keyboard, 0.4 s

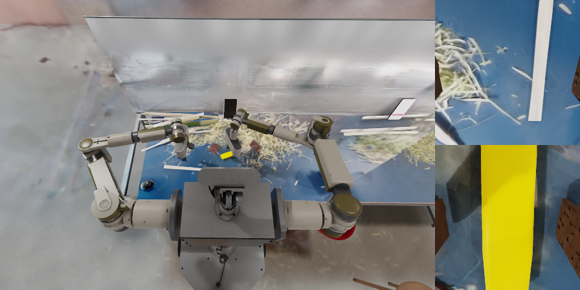R 86 1227 611, 0 100 0, 37 0 -93, 66. L -178 1123 557, 1 100 1, -9 1 -100, 83. Camera 1248, 0 88 47, 100 0 0

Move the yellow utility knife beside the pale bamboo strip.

R> d2 f3 s2 x6
